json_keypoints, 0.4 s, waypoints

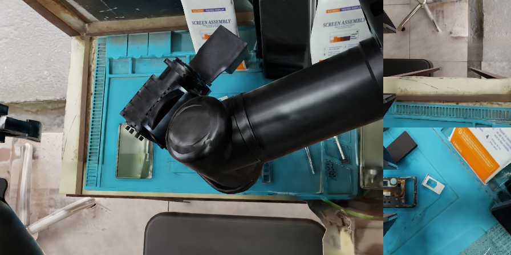R 274 -41 29, 0 0 -100, -63 -78 0, 59. L 257 253 93, 0 0 -100, 0 -100 0, 77. Camera 145 -197 726, 18 23 -96, 3 -97 -23
{"right": {"points": [274.1, -41.1, 149.5, 299.2, -10.5, 29.5, 249.4, -71.5, 29.4]}, "left": {"points": [257.1, 253.2, 213.1, 256.9, 204.0, 93.3, 257.1, 301.3, 92.8]}}

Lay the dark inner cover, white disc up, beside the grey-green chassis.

{"right": {"points": [273.2, -41.8, 131.2, 298.1, -10.9, 11.1, 247.8, -72.9, 11.2]}, "left": {"points": [257.0, 253.2, 213.1, 256.9, 203.5, 93.3, 257.1, 301.8, 92.8]}}
